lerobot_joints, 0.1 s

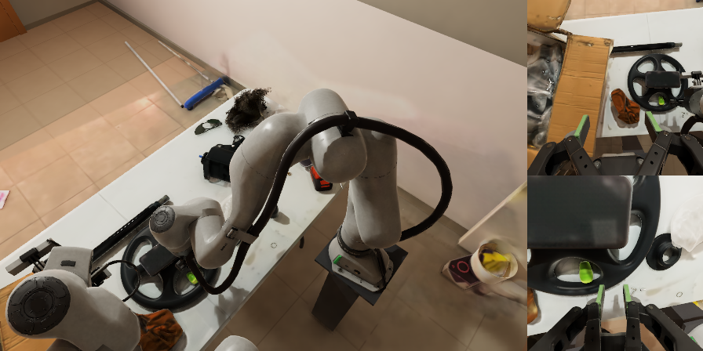R joints 40 17 10 -128 -12 136 62, 343 72 92, -1 -17 -99, -1 -99 17, 34. L joints 6 -62 5 -161 1 126 11, 347 364 396, 46 2 -89, 0 -100 -2, 90. Camera -98 266 1125, 40 -45 -80, -75 -66 0
{"right_j1.pos": 40.0, "right_j2.pos": 16.6, "right_j3.pos": 9.6, "right_j4.pos": -127.9, "right_j5.pos": -12.4, "right_j6.pos": 136.1, "right_j7.pos": 61.6, "right_grip.pos": 38, "left_j1.pos": 6.1, "left_j2.pos": -62.2, "left_j3.pos": 5.3, "left_j4.pos": -160.9, "left_j5.pos": 1.3, "left_j6.pos": 126.2, "left_j7.pos": 11.4, "left_grip.pos": 100}

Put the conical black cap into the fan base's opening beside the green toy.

{"right_j1.pos": 38.0, "right_j2.pos": 12.1, "right_j3.pos": 9.0, "right_j4.pos": -134.1, "right_j5.pos": -11.6, "right_j6.pos": 138.5, "right_j7.pos": 58.7, "right_grip.pos": 42, "left_j1.pos": 6.1, "left_j2.pos": -62.2, "left_j3.pos": 5.3, "left_j4.pos": -160.9, "left_j5.pos": 1.3, "left_j6.pos": 126.2, "left_j7.pos": 11.4, "left_grip.pos": 100}
